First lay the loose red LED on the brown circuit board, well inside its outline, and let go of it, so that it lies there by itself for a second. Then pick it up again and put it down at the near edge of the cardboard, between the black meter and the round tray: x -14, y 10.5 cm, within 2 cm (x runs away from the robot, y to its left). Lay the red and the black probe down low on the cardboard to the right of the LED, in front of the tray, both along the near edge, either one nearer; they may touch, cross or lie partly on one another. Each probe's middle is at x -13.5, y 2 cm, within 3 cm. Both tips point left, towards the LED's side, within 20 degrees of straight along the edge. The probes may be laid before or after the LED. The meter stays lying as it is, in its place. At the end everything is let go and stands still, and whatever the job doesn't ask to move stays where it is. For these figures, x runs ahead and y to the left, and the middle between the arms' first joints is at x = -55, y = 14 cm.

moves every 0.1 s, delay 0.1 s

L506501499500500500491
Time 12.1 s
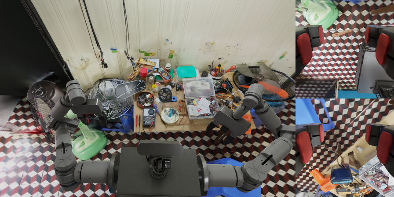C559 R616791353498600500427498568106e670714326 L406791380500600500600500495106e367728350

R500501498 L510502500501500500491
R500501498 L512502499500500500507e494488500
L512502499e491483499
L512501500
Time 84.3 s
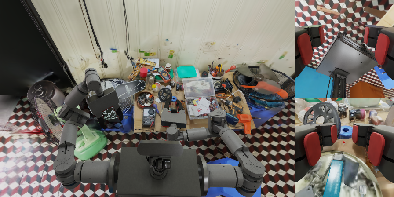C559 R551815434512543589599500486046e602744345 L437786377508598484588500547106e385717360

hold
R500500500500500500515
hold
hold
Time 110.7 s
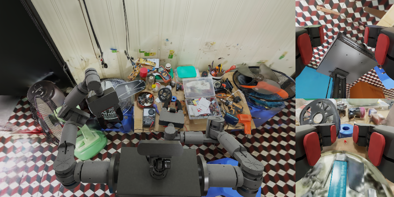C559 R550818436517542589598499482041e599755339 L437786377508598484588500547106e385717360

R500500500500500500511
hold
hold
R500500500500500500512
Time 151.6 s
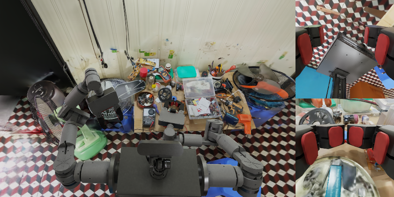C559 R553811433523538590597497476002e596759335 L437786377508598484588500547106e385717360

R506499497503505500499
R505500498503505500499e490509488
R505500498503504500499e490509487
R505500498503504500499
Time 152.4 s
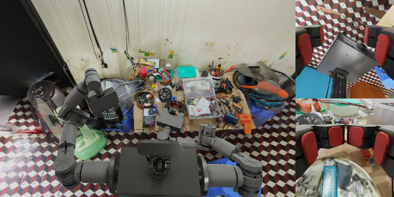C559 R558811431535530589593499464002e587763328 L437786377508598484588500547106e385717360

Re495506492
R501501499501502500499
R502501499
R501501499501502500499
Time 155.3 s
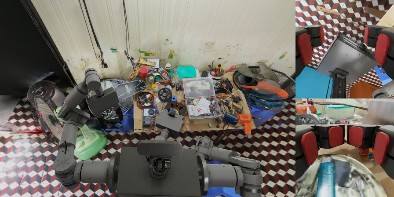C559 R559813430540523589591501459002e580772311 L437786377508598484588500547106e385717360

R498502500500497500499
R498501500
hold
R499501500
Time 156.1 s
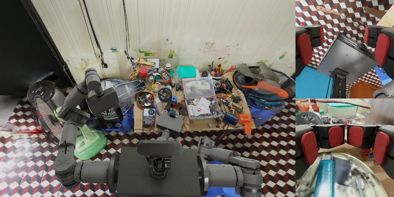C559 R559814430536523590593500463002e583774311 L437786377508598484588500547106e385717360

hold
R499502500
R499502500
hold
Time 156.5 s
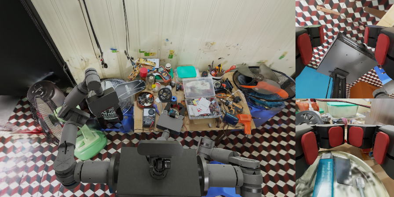C559 R559815430536523590593500463002e583774311 L437786377508598484588500547106e385717360

R500501500
R500502500
R500500500
R500500500
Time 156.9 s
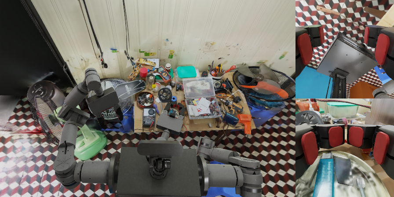C559 R558815430536522591593500463002e582774311 L437786377508598484588500547106e385717360

R501501500
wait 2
R499501500
R497501500
R496501500
R497501500
R497502500
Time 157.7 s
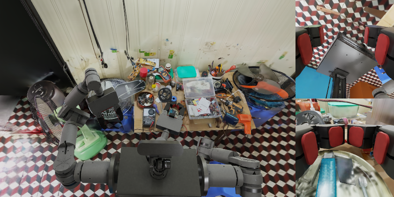C559 R558815430536522591593500463002e582773311 L437786377508598484588500547106e385717360

R497501500
R497500500
R497501500
R497501500
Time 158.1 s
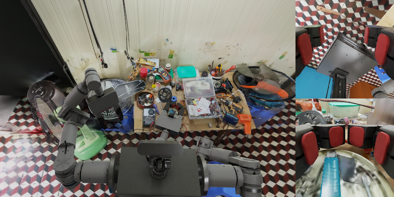C559 R556815430536522591593499463002e580773311 L437786377508598484588500547106e385717360

R497500500
R497500500
R498501500
R498501500
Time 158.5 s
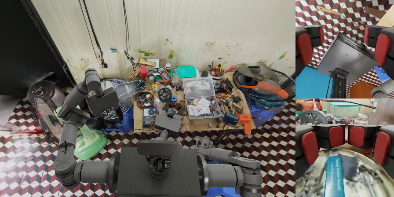C559 R555815430536522591593499463002e579772311 L437786377508598484588500547106e385717360

R497502500
R498501500
hold
hold
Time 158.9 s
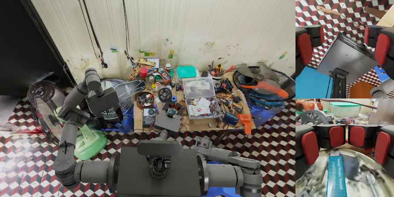C559 R555815431536522591593499463001e578772311 L437786377508598484588500547106e385717360

hold
R500500500
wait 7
R499500500
R498500500
R498500500
R497500500
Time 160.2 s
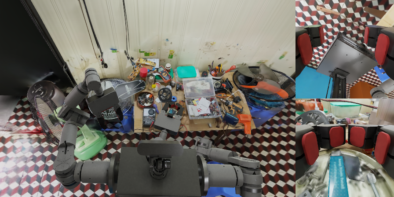C559 R554815430536522591593499463001e578772311 L437786377508598484588500547106e385717360

R497500500
R497500500
hold
hold
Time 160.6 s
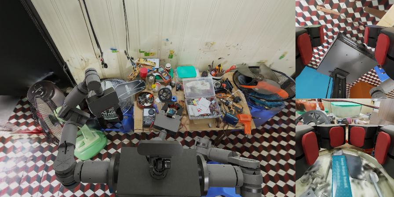C559 R553815430536522591593499463001e577771311 L437786377508598484588500547106e385717360

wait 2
R499500500
R498500500
R497500500
R498500500
hold
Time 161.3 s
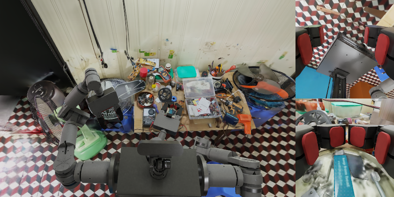C559 R553815430536522591593499463001e576771310 L437786377508598484588500547106e385717360

hold
hold
R500496500
R500491500
R502490499
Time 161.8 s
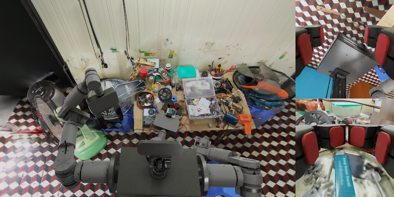C559 R552814430535523591593501464001e576771310 L437786377508598484588500547106e385717360

R503491497500501499499
R506495495500503498499
R507497494500503499499
R506498494500503500499
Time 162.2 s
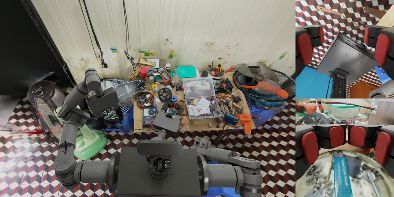C559 R553813429537523590592500462001e576771310 L437786377508598484588500547106e385717360

R506499495
R505499495500502499499
R505499496500503499499
R505499496500503499499
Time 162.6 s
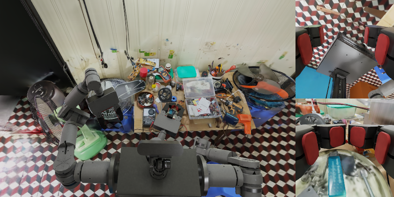C559 R556812426540523589591500458001e575771309 L437786377508598484588500547106e385717360

R504499496
R503499497500503498499
R503499497500503499499
R503499498500503499499
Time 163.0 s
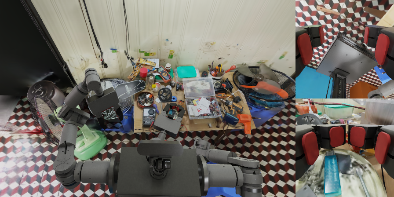C559 R557812425542523588590501457001e575771308 L437786377508598484588500547106e385717360

R502500498500503498499
R503499499500501499499
hold
hold
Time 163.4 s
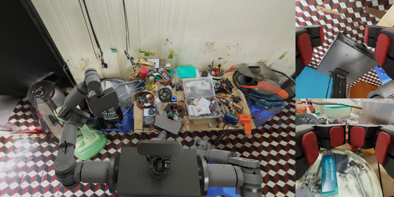C559 R558812424543523587590501456001e575772308 L437786377508598484588500547106e385717360

hold
hold
R501500499
R502501499
R502500499
R502500499
R503501499499501499499
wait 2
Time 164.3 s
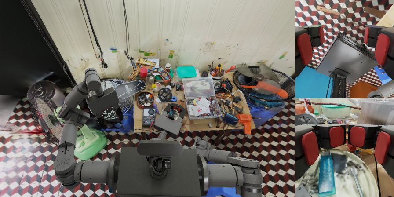C559 R559812424544523587589500455001e575772308 L437786377508598484588500547106e385717360

R501500499
R502500499
R503500499500501500499
R503501499
hold
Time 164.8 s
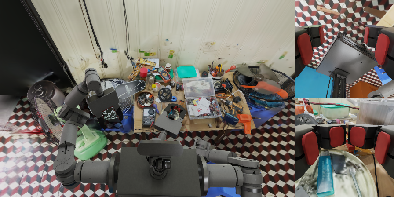C559 R560812423544523587589500454001e575772308 L437786377508598484588500547106e385717360

R502500499
R502500499500501500499
R503501499
R502500499
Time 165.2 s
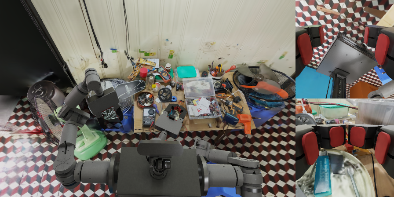C559 R560812423545523586589499454001e575772308 L437786377508598484588500547106e385717360

R503500499500501499499
hold
hold
hold
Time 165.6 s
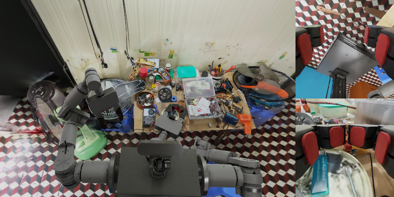C559 R561812423546523586588499453001e575772308 L437786377508598484588500547106e385717360

hold
R500501500
R500502500
hold
R500502500
R500503500
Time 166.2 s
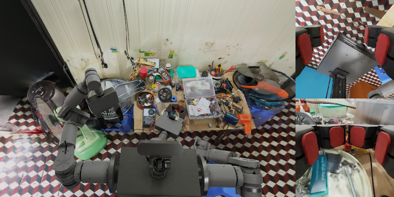C559 R562812423546523586588498453001e575772308 L437786377508598484588500547106e385717360

hold
hold
R500502500
R500502500
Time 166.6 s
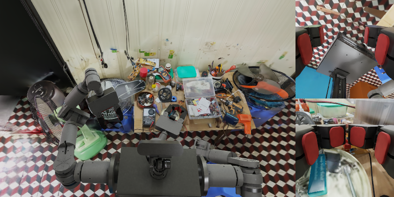C559 R562813423546523586588498453001e575772308 L437786377508598484588500547106e385717360

R500502500
R500503500
R500502500
R499502500
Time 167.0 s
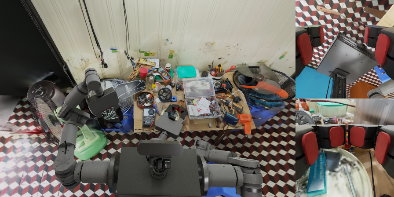C559 R562814423546523586588498453001e575772307 L437786377508598484588500547106e385717360

R499502500
hold
R500502500
R500503500
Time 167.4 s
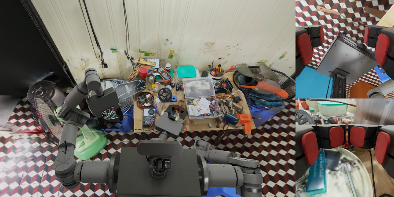C559 R562814423546523586588499453001e575772307 L437786377508598484588500547106e385717360

hold
R500500500
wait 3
R500498500500500500499
R499495500501500501499
R499496500
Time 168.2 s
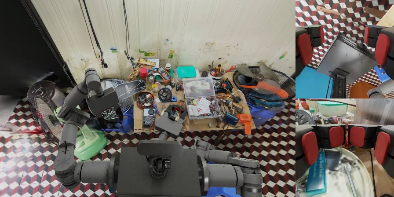C559 R562814423546523586588499453001e574772307 L437786377508598484588500547106e385717360

hold
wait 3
R501499500
R500499500500500500514
R500499500500500500505
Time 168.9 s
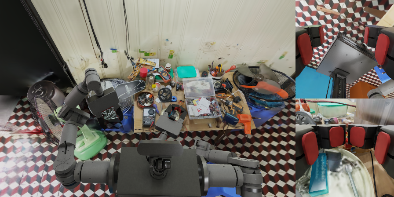C559 R562814423546523586588500453002e575772307 L437786377508598484588500547106e385717360

hold
hold
hold
R500500500500500500506
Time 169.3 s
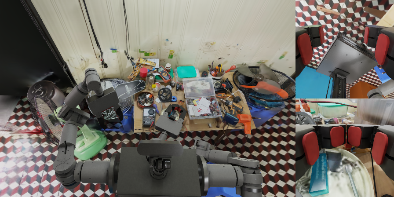C559 R561813423545523586588500453002e575772307 L437786377508598484588500547106e385717360

R500500500500500500505
hold
R500500500500500500505
hold
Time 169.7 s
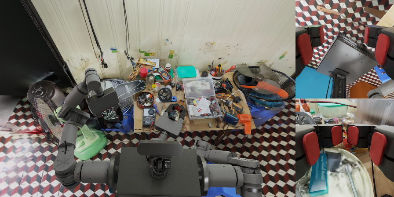C559 R562813423546523586588500453007e575772307 L437786377508598484588500547106e385717360

hold
R500500500500500500540
R500500500500500500540
R500500500500500500512
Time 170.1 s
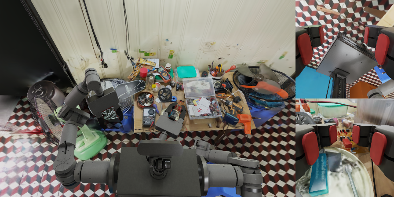C559 R562813423546523586588500453039e575772307 L437786377508598484588500547106e385717360

R500500500500500500519
hold
R500500500500500500512
R500500500500500500515
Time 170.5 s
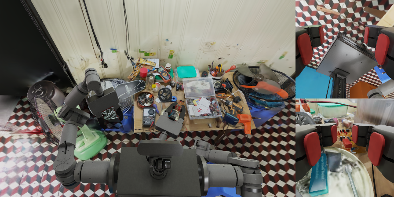C559 R562813423546523586588500453049e575772307 L437786377508598484588500547106e385717360

hold
R500500500500500500509
R500500500500500500511
hold
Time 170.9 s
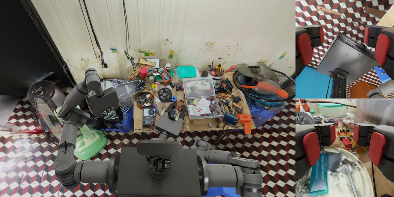C559 R562813423546523586588500453054e575772307 L437786377508598484588500547106e385717360

R500500500500500500508
R500500500500500500513
hold
R500500500500500500508
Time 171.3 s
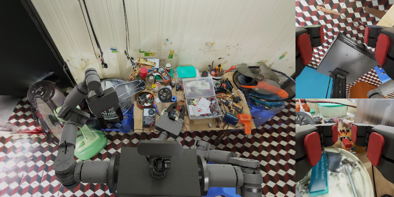C559 R562813423546523586588500453040e575772307 L437786377508598484588500547106e385717360

R500500500500500500512
hold
R500500500500500500506
R500500500500500500514
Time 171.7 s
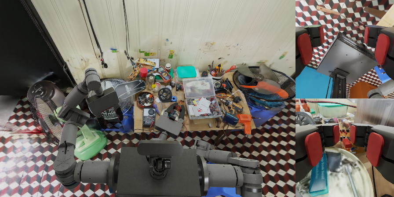C559 R562813423546523586588500453044e575772307 L437786377508598484588500547106e385717360

hold
R500500500500500500506
R500500500500500500518
hold
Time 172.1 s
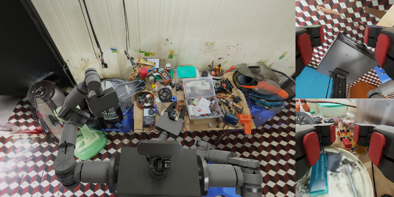C559 R562813423546523586588500453049e575772307 L437786377508598484588500547106e385717360

R500500500500500500506
R500500500500500500517
hold
R500500500500500500505
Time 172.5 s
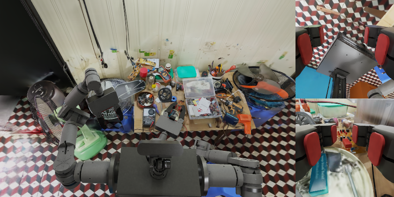C559 R562813423546523586588500453037e575772307 L437786377508598484588500547106e385717360

R500500500500500500515
hold
hold
R500500500500500500509
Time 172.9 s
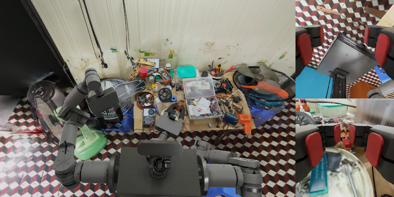C559 R562813423546523586588500453042e575772307 L437786377508598484588500547106e385717360

hold
hold
R500500500500500500514
R500500500500500500505
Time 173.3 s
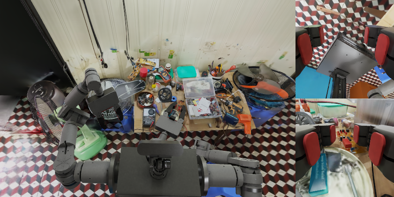C559 R562813423546523586588500453052e575772307 L437786377508598484588500547106e385717360

hold
R500500500500500500513
R500500500500500500507
hold
